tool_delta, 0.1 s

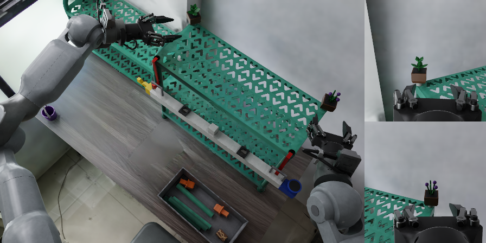R 398 811 393, 29 44 85, 95 -2 -31, 73. L -23 836 732, 90 27 34, 36 -1 -93, 73. Camera 1320, 0 90 43, 100 0 0

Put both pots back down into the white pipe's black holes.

R498497508497500502501 L506485502499501501501
